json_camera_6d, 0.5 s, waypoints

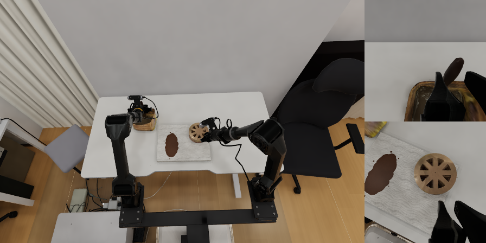R 148 79 1115, -21 8 97, 90 -37 23, 22. L -257 -96 1257, 0 -34 94, 100 -4 -1, 41. Camera 1166, -3 -51 -86
{"right": {"position": [0.148, 0.079, 1.115], "rotation": [-0.382, -0.924, -0.006, 0.900, -0.373, 0.227], "gripper": 0.022}, "left": {"position": [-0.257, -0.096, 1.257], "rotation": [-0.036, -0.940, -0.340, 0.999, -0.036, -0.008], "gripper": 0.041}}

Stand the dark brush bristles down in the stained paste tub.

{"right": {"position": [0.148, 0.079, 1.115], "rotation": [-0.382, -0.924, -0.006, 0.900, -0.373, 0.227], "gripper": 0.021}, "left": {"position": [-0.259, -0.098, 1.167], "rotation": [-0.038, -0.936, -0.349, 0.999, -0.038, -0.006], "gripper": 0.042}}
